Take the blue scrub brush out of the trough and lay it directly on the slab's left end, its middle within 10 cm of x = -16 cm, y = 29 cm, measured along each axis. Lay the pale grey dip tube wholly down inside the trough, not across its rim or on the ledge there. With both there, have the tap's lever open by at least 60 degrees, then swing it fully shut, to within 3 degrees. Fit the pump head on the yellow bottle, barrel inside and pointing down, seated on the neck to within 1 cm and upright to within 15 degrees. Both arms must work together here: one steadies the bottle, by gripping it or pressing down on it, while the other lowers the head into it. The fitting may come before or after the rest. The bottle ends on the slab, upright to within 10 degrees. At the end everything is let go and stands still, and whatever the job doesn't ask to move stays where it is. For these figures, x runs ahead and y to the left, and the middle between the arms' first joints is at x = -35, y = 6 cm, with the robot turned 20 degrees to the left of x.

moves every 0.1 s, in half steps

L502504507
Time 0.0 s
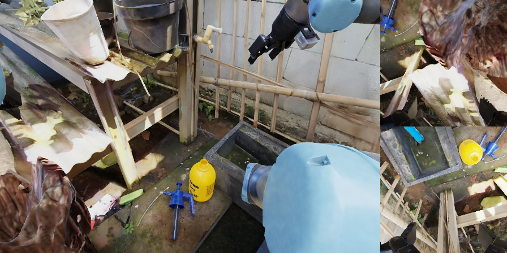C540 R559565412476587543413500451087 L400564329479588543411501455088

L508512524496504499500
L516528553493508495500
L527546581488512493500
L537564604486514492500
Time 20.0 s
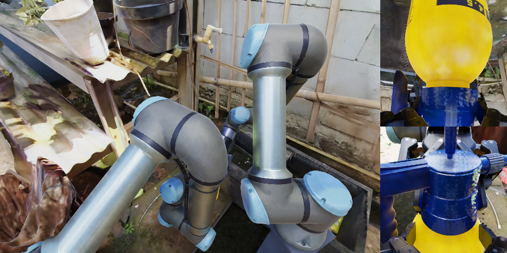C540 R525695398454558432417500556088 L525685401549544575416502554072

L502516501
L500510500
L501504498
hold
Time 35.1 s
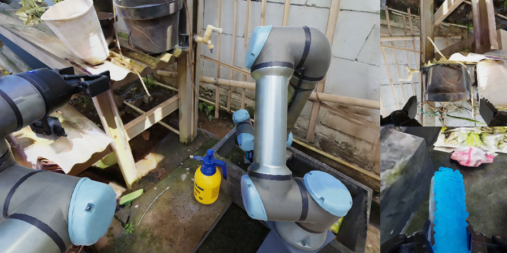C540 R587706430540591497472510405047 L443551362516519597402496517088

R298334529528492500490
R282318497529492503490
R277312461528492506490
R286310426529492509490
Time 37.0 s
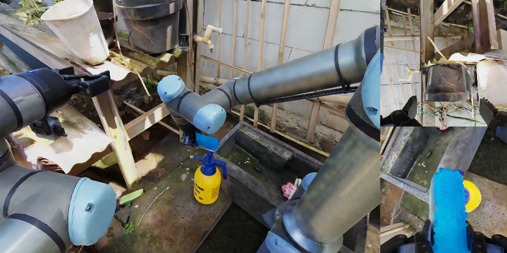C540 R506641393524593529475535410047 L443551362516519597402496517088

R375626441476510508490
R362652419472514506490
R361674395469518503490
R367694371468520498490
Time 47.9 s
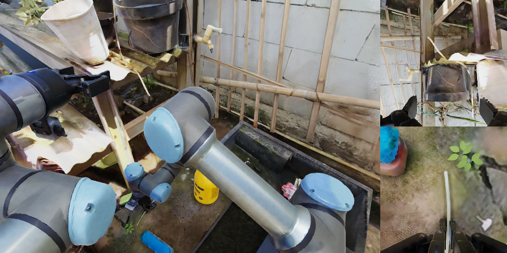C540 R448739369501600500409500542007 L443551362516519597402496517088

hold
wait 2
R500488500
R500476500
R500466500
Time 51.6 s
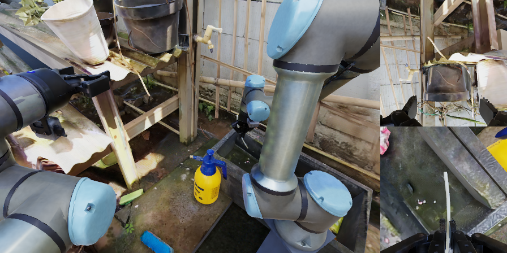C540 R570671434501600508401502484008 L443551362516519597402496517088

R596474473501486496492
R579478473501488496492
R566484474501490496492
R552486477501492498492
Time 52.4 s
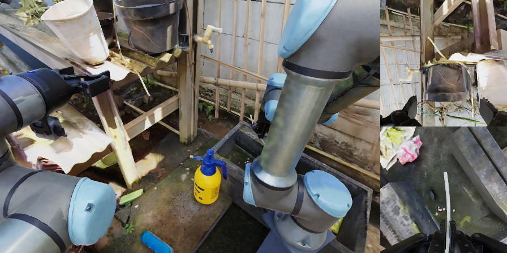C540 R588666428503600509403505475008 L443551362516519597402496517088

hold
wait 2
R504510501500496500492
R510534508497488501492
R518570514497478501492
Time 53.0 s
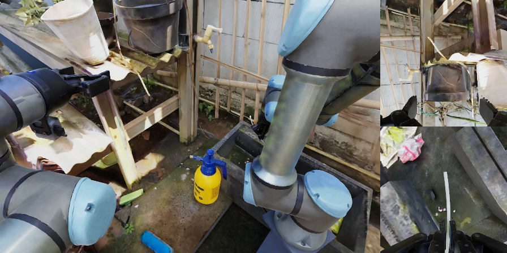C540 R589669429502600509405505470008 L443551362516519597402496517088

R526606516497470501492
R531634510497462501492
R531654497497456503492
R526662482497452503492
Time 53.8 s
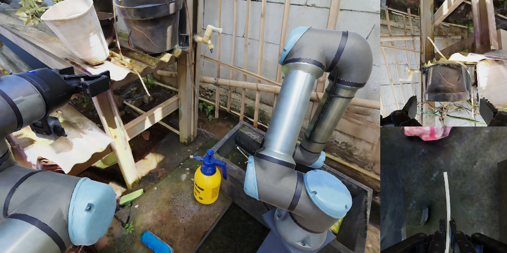C540 R597720423495600506433501425008 L443551362516519597402496517088

R496586455499470502492
R494554470499482502492
R497524486500492500492
R499506497
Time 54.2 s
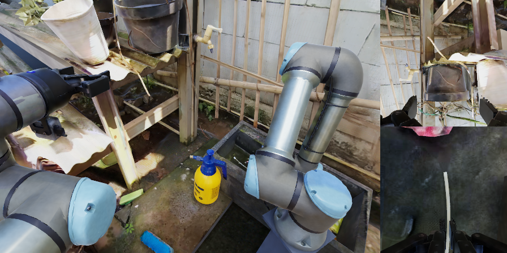C540 R596729418494600505442501418008 L443551362516519597402496517088

hold
hold
hold
R500512500
R500522500
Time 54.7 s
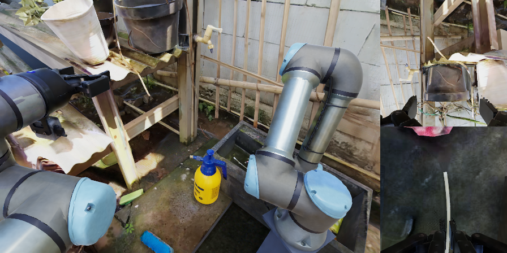C540 R596730418494600505442501418008 L443551362516519597402496517088

R500528500
R500520500
R500516500
R502516501
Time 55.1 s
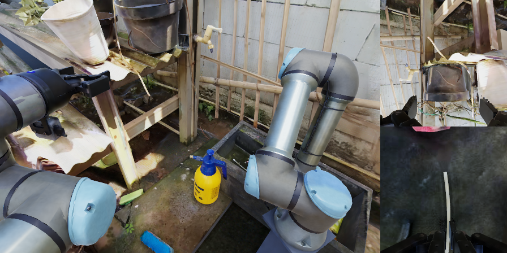C540 R596733418494600505442501418008 L443551362516519597402496517088

R502514501
R502510501
R499502502500500500534
R499500502500500500534
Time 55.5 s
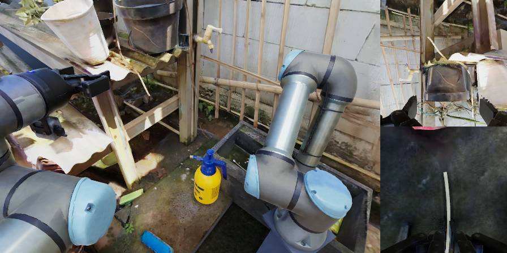C540 R596735417494600505442501418013 L443551362516519597402496517088

R500498500500500500534
R501496503500500500523
R501484503500500500511
R500474500
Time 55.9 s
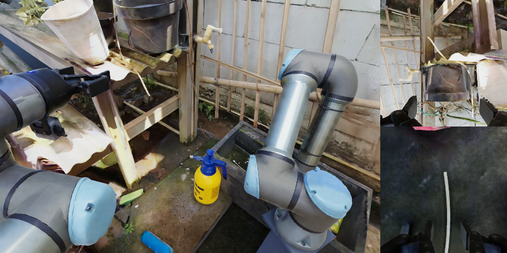C540 R596734418494600505442500418041 L443551362516519597402496517088

R500466500
R501466498
R500470500
R499482497
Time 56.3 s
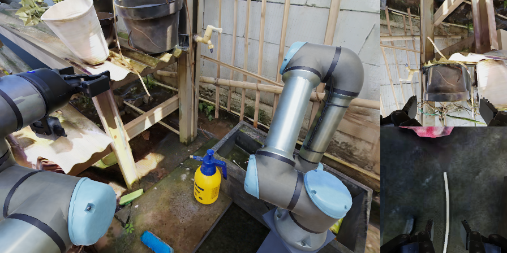C540 R596728418494600505442501418041 L443551362516519597402496517088

R500494500
hold
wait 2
R500496506
R498482523504502501500
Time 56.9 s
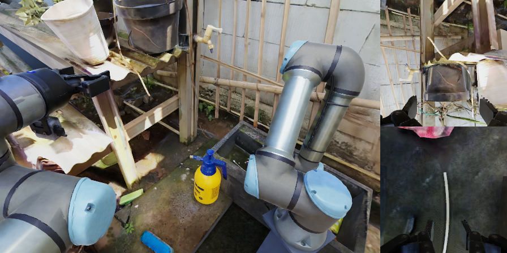C540 R596727418494600505442500418041 L443551362516519597402496517088

R494460549506504502500
R488432575509504504500
R481406593512504502500
R470380604513506505500
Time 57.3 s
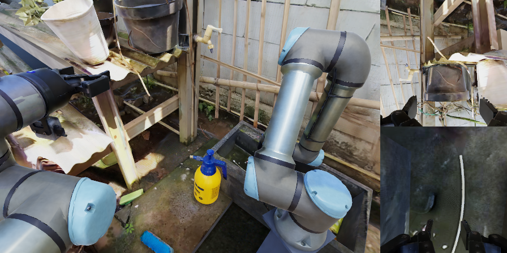C540 R594714432492599511440504420041 L443551362516519597402496517088

R456354609513508505500
R442326606514508508500
R427302594516506508500
R415284576517506511500
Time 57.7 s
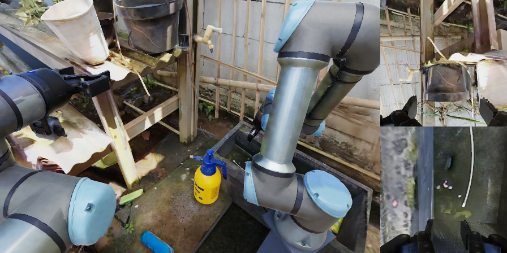C540 R583682450488597520436508424041 L443551362516519597402496517088

R404270555516506513500
R397266529514506514500
R394268502512506513500
R395282477512504513500
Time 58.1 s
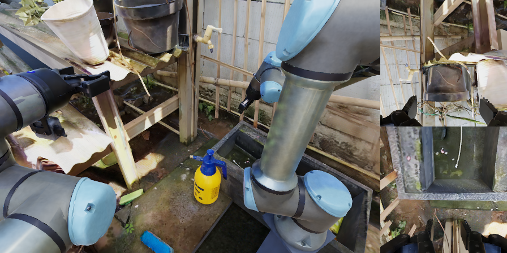C540 R565640454481594529432509427041 L443551362516519597402496517088

R403300456509504514500
R414328445508502514500
R429358445506502511500
R448396452505502508500
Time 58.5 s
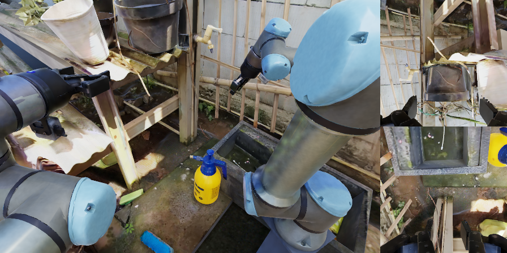C540 R550610445474590534431507428041 L443551362516519597402496517088

R470436467502502505500
R487472484
R497494497
hold
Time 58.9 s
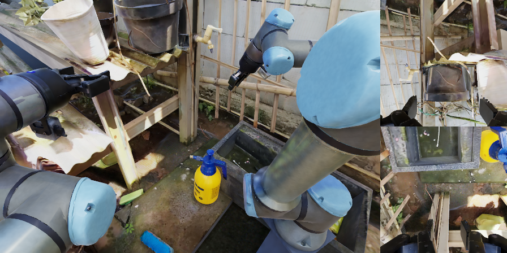C540 R547604442473590535430507429041 L443551362516519597402496517088

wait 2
R499496504
R498482516
R494462532497498501500
R494442549496496500500
R490424560493496502500
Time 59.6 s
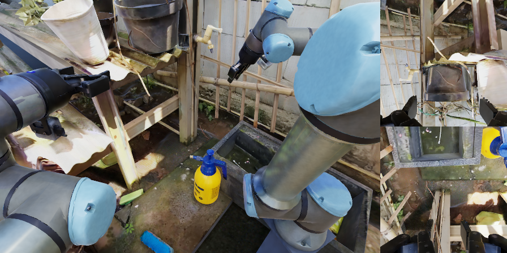C540 R546597448472590533431505428041 L443551362516519597402496517088

R487410568493496502500
R483400571493496502500
R483396573491494501500
R479394571490494503500
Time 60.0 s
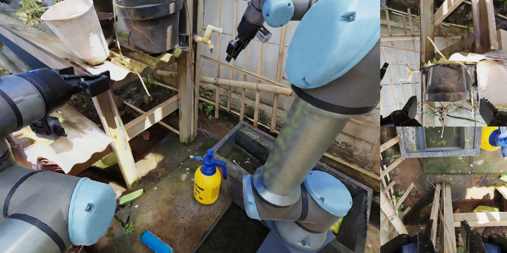C540 R544579461471591528433501426041 L443551362516519597402496517088

R478394567490494503500
R476398557490494503500
R477404549491494501500
R478414541490494503500
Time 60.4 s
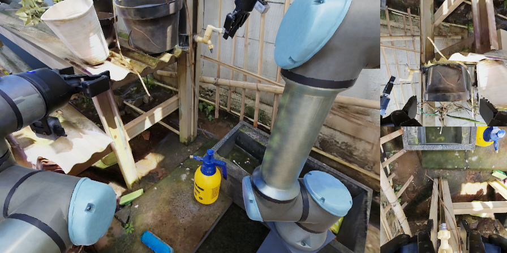C540 R540560472468592521436496424041 L443551362516519597402496517088

R479426533493496502500
R482438525493496502500
R483452517494496500500
R489466513496496500500
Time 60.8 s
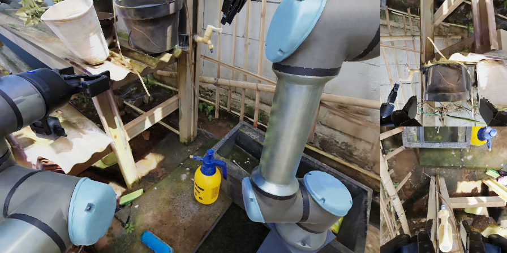C540 R537549476467593517438492422041 L443551362516519597402496517088

R492480505
R495492502
hold
hold
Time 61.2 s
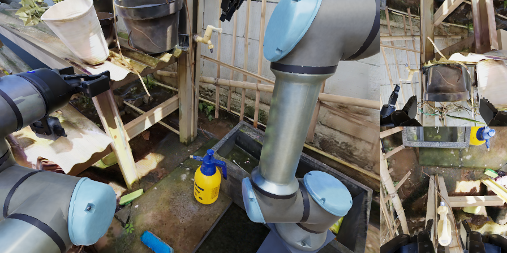C540 R536547477467593516438492422041 L443551362516519597402496517088

hold
hold
R494512504497500501476
R488520508499500502476
R485528511500500500477
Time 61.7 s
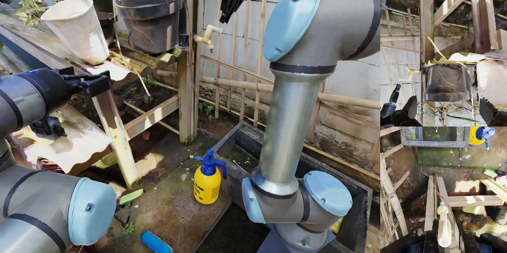C540 R534549478466593515438491422021 L443551362516519597402496517088

R485528511500500500492
R489518506
R492524505
R490526505
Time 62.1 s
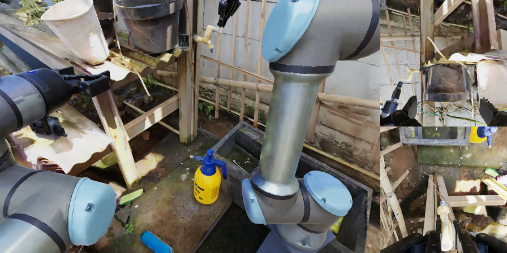C540 R532553479467593515438491422017 L443551362516519597402496517088

R490532505
R490530505
R495526507503492499500
R499518508505482498500
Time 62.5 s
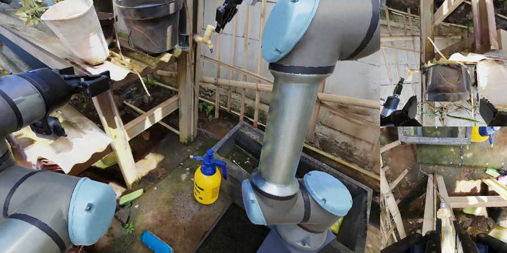C540 R531559480466593515440491420017 L443551362516519597402496517088

R504508512508468497500
R507506516510462497500
R509500516510458497500
R509502516510458497500
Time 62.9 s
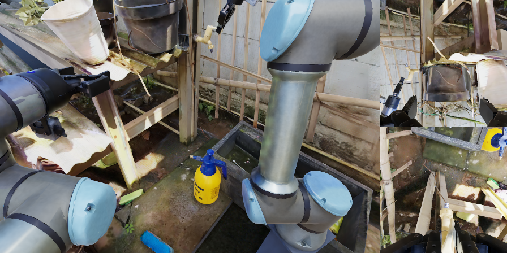C540 R531559483465593512461497408017 L443551362516519597402496517088

R508502518510458497500
R508502518510458497500
R505500519510458497500
R505500519510458497500
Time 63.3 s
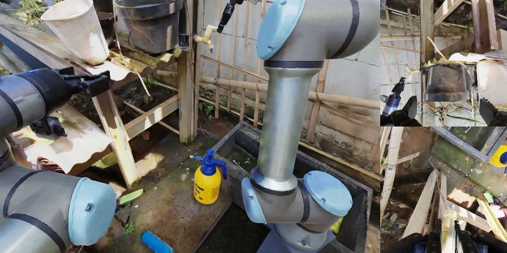C540 R532560486464593508487503401017 L443551362516519597402496517088

R504498519511458498500
R502498518510458497500
R501500513507472498500
R501500513505476498500
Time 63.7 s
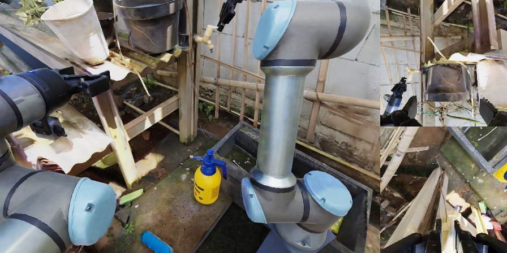C540 R532559489463593505509509401017 L443551362516519597402496517088

R500500511505476498500
R500498511508472497500
R498500510507474498500
R499500508505476498500
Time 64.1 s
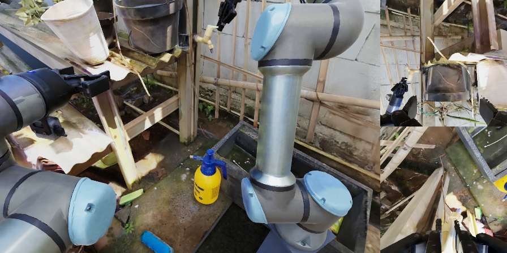C540 R532559491464593503525512404017 L443551362516519597402496517088

R498498510505478498500
R497500507505480498500
R497500507504482500500
R497500507503484499500
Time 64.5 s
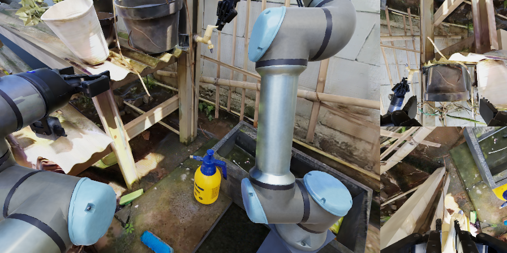C540 R531559492465594501537515408017 L443551362516519597402496517088

R498500506503486499500
R498500506504486500500
R498500506504486500500
R498500506503486499500
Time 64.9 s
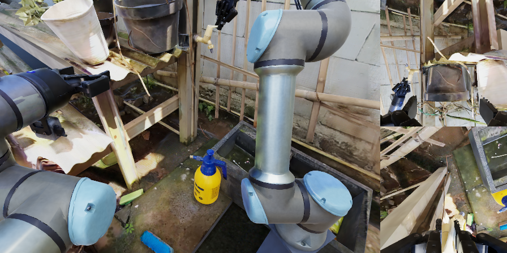C540 R531559493465594500545517412017 L443551362516519597402496517088

R499500504501492498500
R499500504503492499500
R499500504503490499500
R498500506504486500500
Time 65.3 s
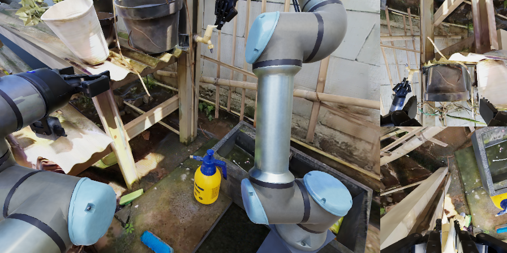C540 R530558493466594499550518415017 L443551362516519597402496517088

R498500506503486499500
R499500504503488499500
R496500505503488499500
R499500504503490499500
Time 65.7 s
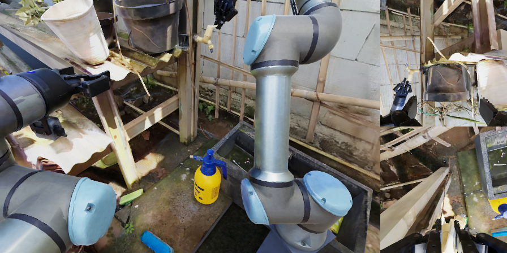C540 R530558494466594498557519420017 L443551362516519597402496517088

R499500504503494499500
hold
hold
hold
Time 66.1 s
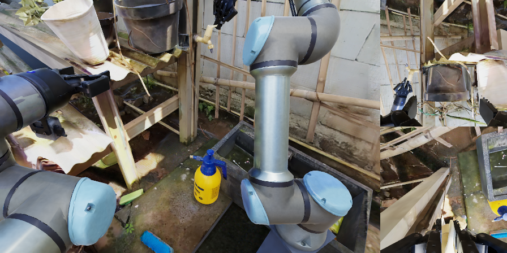C540 R530559495467594498558519421017 L443551362516519597402496517088

hold
R502500494497512501500
R506502490493526502500
R508502486490538503500
R510500487490540503500
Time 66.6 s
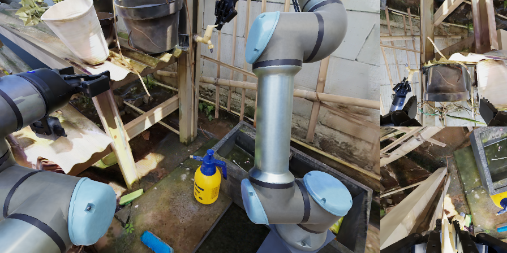C540 R531559493466594500545516412017 L443551362516519597402496517088

R508502486492540503500
R508502484492540503500
R507502483490540503500
R507500483490540503500
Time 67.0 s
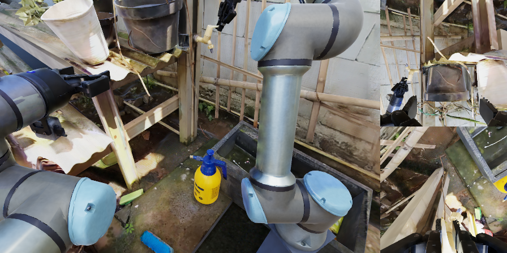C540 R532559490464593503521511403017 L443551362516519597402496517088

R504500484490538503500
R502502484490540503500
R501502486490540505500
R500502483490540505500
